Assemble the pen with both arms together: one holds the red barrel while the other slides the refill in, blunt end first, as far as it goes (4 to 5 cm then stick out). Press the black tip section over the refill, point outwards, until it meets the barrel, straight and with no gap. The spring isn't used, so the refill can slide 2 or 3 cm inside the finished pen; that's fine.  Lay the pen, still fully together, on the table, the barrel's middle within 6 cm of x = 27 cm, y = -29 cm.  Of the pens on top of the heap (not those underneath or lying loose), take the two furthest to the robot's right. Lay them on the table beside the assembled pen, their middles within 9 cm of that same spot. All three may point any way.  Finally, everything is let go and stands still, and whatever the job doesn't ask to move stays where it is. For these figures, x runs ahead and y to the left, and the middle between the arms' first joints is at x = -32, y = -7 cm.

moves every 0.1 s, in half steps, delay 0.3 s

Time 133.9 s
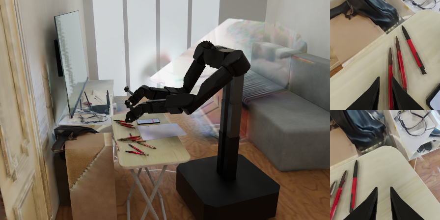C520 R432679757437575517526500597019e522664788 L434688713435568535550502587018e530635658

L523466496508500503500
L519474501508500503500
L517480500506502502500
L511488500
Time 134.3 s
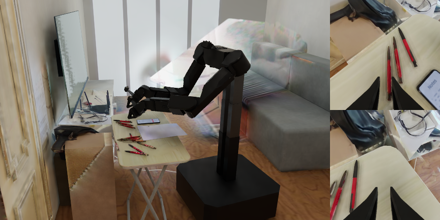C520 R432679757437575517526500597019e522664788 L439681711435567536550502586018e534637651

L504490499
L504494499
L504494501
L504494499
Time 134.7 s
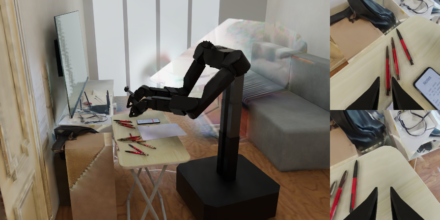C520 R432679757437575517526500597019e522664788 L441679711435567537551502586018e536637649

L504494499
L504494499
L504494499
L504494501
L503496499
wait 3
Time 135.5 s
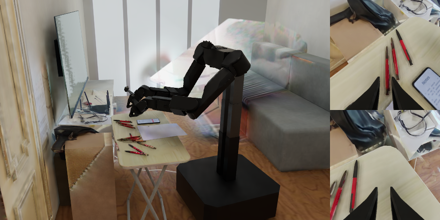C520 R432679757437575517526500597019e522664788 L442678711435566538551501586018e536637648

hold
hold
hold
hold
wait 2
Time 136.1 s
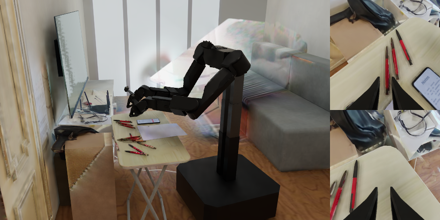C520 R432679757437575517526500597019e522664788 L442678711435566538551500586018e536638648

hold
hold
hold
hold
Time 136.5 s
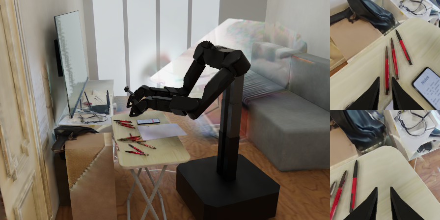C520 R432679757437575517526500597019e522664788 L442678711435566538551500586018e536638648

done
